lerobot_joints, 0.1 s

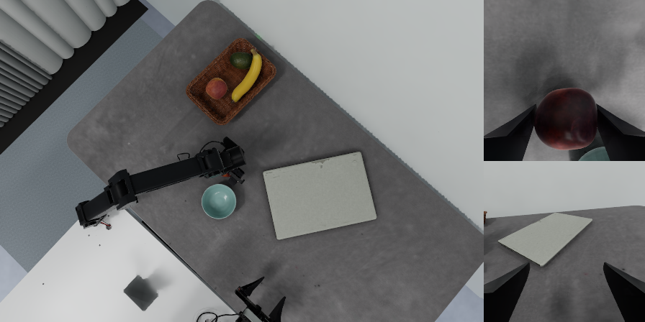R joints 1 1 1 -11 1 6, 240 -306 128, 98 -1 -21, -3 -100 -9, 88. L joints -29 134 116 -60 -1 -30, 437 66 31, 15 -7 -99, 3 -100 8, 65. Camera 382 -54 1199, 9 8 -99, 67 -75 0
{"right_j1.pos": 0.8, "right_j2.pos": 1.0, "right_j3.pos": 1.1, "right_j4.pos": -10.9, "right_j5.pos": 1.1, "right_j6.pos": 5.7, "right_grip.pos": 100, "left_j1.pos": -29.0, "left_j2.pos": 134.3, "left_j3.pos": 115.6, "left_j4.pos": -60.2, "left_j5.pos": -0.6, "left_j6.pos": -30.0, "left_grip.pos": 74}

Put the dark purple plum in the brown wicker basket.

{"right_j1.pos": 0.8, "right_j2.pos": 1.0, "right_j3.pos": 1.1, "right_j4.pos": -10.9, "right_j5.pos": 1.1, "right_j6.pos": 5.7, "right_grip.pos": 100, "left_j1.pos": -29.0, "left_j2.pos": 133.9, "left_j3.pos": 116.4, "left_j4.pos": -61.3, "left_j5.pos": -0.8, "left_j6.pos": -30.1, "left_grip.pos": 54}
